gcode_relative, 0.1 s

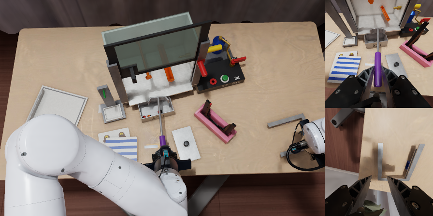R 330 -464 77, 6 -25 -96, 97 23 0, 36. L 332 -7 102, 63 4 -77, 5 -100 -1, 18. Camera 174 7 990, 32 -2 -95, -5 -100 0

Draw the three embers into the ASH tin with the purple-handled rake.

T1 G91 G1 X0.0 Y0.0 Z0.0 A0.0 B0.0 C0.0 S36.0
T2 G91 G1 X-0.4 Y2.4 Z9.7 A-0.3 B0.1 C-1.0 S0.0
